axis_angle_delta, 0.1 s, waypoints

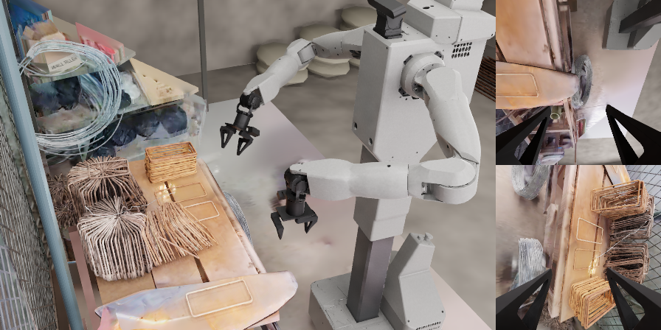R 594 -212 178, 51 45 -74, 76 17 63, 88. L 553 345 194, 0 0 -100, -100 0 0, 88. Base. Camera 1084 1523 1333, -25 -79 -56, -95 31 0

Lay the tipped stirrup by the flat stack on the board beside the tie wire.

right position: -0.4 -0.1 1.4; rotation: 0.73 -0.29 0.62 0.1; gripper: 9.0
left position: 0.0 0.0 0.0; rotation: -0.83 -0.38 0.40 0.5; gripper: 9.0
base: 0.0 0.0 0.0
